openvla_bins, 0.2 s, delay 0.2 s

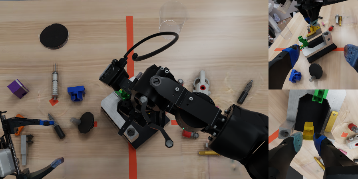R 11 40 697, -11 21 97, 58 -78 23, 18. L -155 104 617, 94 -24 24, 25 97 2, 69. Camera 816, 0 -30 -95

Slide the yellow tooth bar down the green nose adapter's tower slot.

124 123 132 121 138 141 0 128 128 128 128 128 128 189
